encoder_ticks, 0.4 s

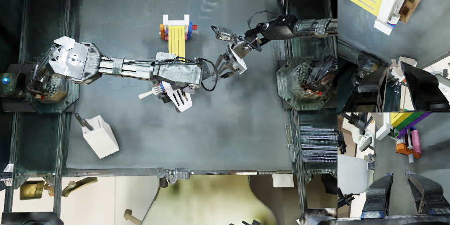R joints -30 -8 55 87 51 -76, 2 -121 121, -49 72 -49, 71 0 -70, 22. L joints -10 33 -42 1 123 -41, -67 68 211, 10 42 -90, -85 -43 -30, 22. Camera -291 28 1039, 18 1 -98, -1 -100 -1
1703,1957,2672,3039,2632,1188,22,1932,2428,1569,2064,3447,1585,22

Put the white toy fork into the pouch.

1703,1957,2672,3039,2632,1188,23,1887,2478,1458,2190,3462,1425,0
